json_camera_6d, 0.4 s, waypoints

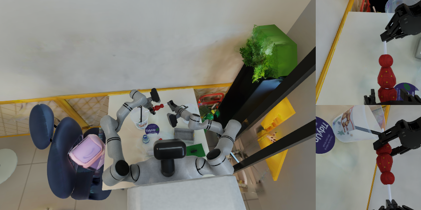R 81 -11 1240, -41 -32 86, -32 -83 -46, 5. L -37 29 1238, 25 25 93, 32 89 -32, 59. Camera 1277, -2 -52 -85
{"right": {"position": [0.081, -0.011, 1.240], "rotation": [-0.855, 0.460, -0.238, -0.318, -0.829, -0.461], "gripper": 0.005}, "left": {"position": [-0.037, 0.029, 1.238], "rotation": [0.914, -0.378, -0.146, 0.317, 0.891, -0.324], "gripper": 0.059}}

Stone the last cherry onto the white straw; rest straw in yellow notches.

{"right": {"position": [0.082, -0.011, 1.240], "rotation": [-0.855, 0.460, -0.237, -0.318, -0.828, -0.461], "gripper": 0.000}, "left": {"position": [-0.038, 0.043, 1.183], "rotation": [0.941, -0.187, -0.283, 0.110, 0.957, -0.267], "gripper": 0.048}}
